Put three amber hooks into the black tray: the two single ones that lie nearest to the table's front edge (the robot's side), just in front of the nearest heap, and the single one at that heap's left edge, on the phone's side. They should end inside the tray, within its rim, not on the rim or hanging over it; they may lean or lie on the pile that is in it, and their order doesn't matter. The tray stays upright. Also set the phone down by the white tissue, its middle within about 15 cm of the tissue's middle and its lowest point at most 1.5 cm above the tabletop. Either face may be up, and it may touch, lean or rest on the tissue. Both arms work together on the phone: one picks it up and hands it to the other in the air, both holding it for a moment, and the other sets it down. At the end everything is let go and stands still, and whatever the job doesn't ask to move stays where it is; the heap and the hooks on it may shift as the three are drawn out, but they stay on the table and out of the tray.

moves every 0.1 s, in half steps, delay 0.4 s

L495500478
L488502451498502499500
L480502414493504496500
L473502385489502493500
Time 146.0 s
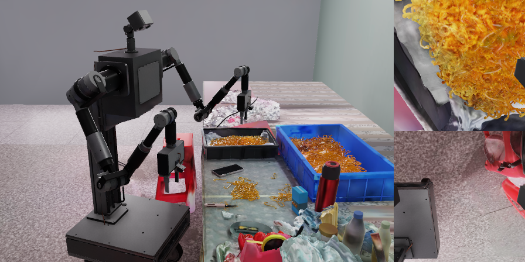C520 R477684594500600500464500407082e424679602 L568681788501600499465500406082e513672812

L468504373488504493500
L467504369488504493500
L467504369486504492500
L467504369486504492500
L466504371486504492500
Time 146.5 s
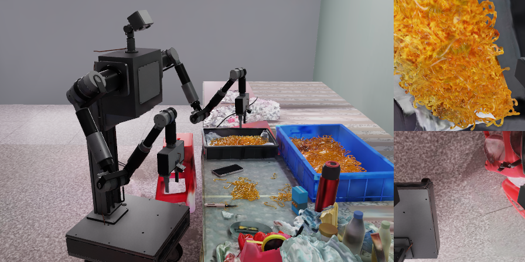C520 R477684594500600500464500407082e424679602 L564682768506600494466496406082e509674802

L465504368486504492500e483502477
L464504370488502493500e498496485
L468504373490504491500
L469504384493504494500
L470502397495504497500e514482477
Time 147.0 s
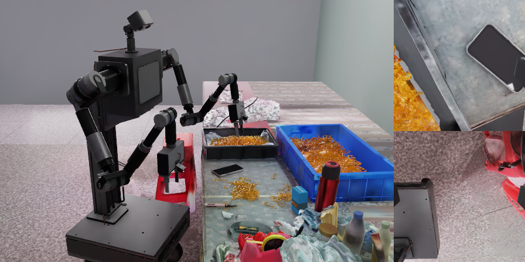C520 R477684594500600500464500407082e424679602 L557682733515597479464485408082e500675786

L479500432e533482501
L490498466
L496500484
L497500495e513494506
Le512496507
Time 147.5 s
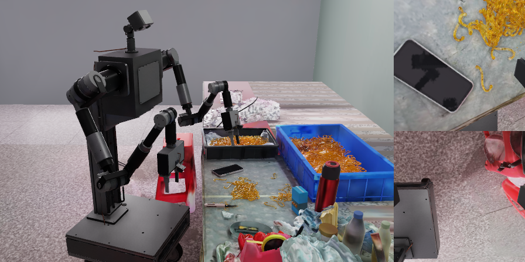C520 R477684594500600500464500407082e424679602 L549683702520593470463479410082e500673780

hold
hold
L496500499
hold
hold
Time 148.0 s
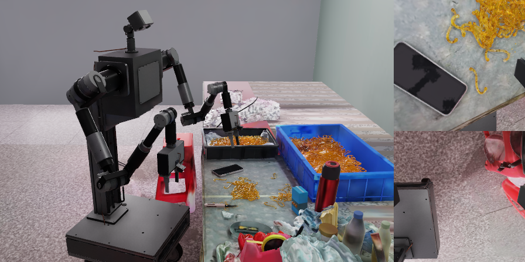C520 R477684594500600500464500407082e424679602 L549684699520593470463479410082e503671781

hold
L495518509503486505500
L493536517506472510500
L488552524510452517500e496502499
L484560529514432524500e498498493
L487562532516430527500
L486558527516430527500
L485570525514436524500e490500491
L483578524511444522500e500508515
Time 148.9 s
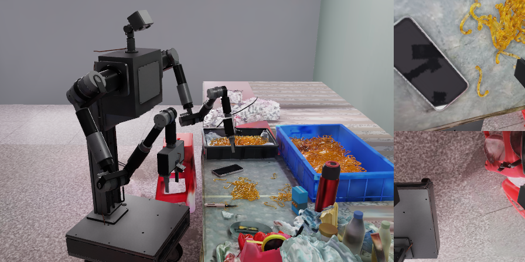C520 R477684594500600500464500407082e424679602 L547692703517597482493482402082e501672780

L494566523506472510500
L497550510
L497534503
L498522501e531498531
L499518502e540494536
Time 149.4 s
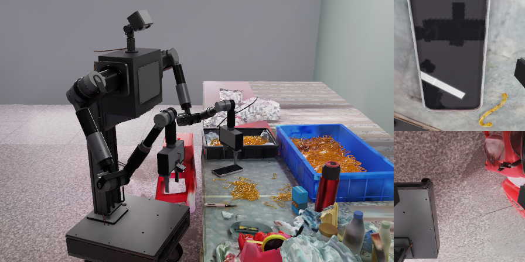C520 R477684594500600500464500407082e424679602 L544710711501600500551499414082e498672777

L505514505
L501508502
Le509498505
Le509498505
hold
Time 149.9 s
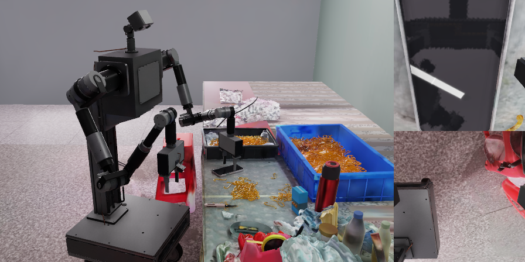C520 R477684594500600500464500407082e424679602 L543718712500600500552500415082e501674784

hold
hold
L500506500
L500514500
L500518500
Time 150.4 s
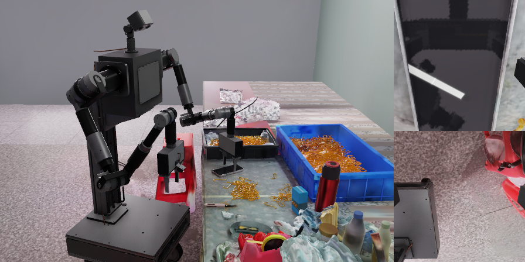C520 R477684594500600500464500407082e424679602 L543719712500600500552500414082e502674785

L500518500e524494519
L500514500e531490523
L505510505
L501504502500502500475
L500502500500502500475
L500500500500500500482e515494506
